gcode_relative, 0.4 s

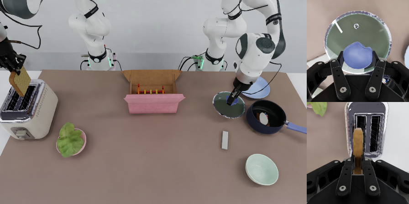R 509 -572 338, -3 -12 -99, 3 -99 12, 14. L 473 377 116, 0 -1 -100, -76 65 0, 61. Camera 1052 -32 900, -58 1 -81, 0 100 2

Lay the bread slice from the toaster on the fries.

T1 G91 G1 X1.1 Y47.8 Z-2.9 A-2.8 B1.7 C0.1 S14.2
T2 G91 G1 X-6.0 Y-10.2 Z-44.3 A-0.4 B0.6 C-3.2 S21.0
